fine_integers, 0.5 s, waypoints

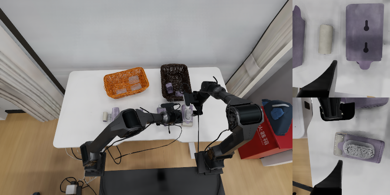R 271 -239 152, -2 13 -99, 100 3 -2, 80. L 229 -92 78, 31 8 -95, 13 -99 -4, 99. Camera -148 47 1014, 50 -2 -87, -1 -100 1
27121,-23946,15162,-21091,-21781,-1194,8029,22942,-9182,7817,-30338,-1887,-4980,9895

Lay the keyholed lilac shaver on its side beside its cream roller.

27121,-23946,15162,-21091,-21781,-1194,8026,25040,-8932,2901,-30578,-1984,-5184,9946
